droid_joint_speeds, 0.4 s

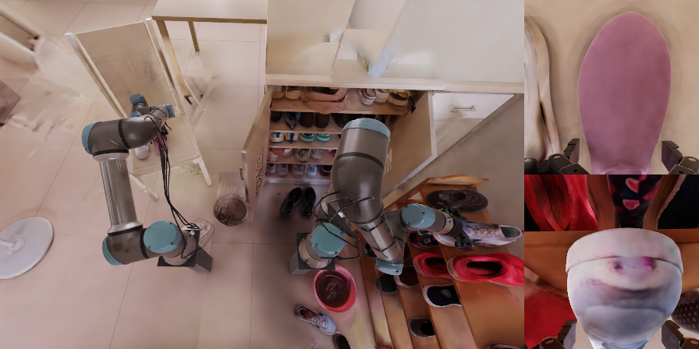R joints -21 -97 149 -205 -73 -9, 33 -814 52, -3 -90 -44, 100 -3 0, 87. L joints 104 -28 62 -112 -91 174, 690 612 -338, -19 -7 -98, 35 -94 0, 88. Camera -199 -47 860, 48 -1 -87, 2 -100 2

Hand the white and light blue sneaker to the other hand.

[0.00, 0.00, 0.00, 0.00, 0.00, 0.00, 0.05, 0.00, 0.00, 0.01, 0.00, 0.00, 0.00, 0.00]
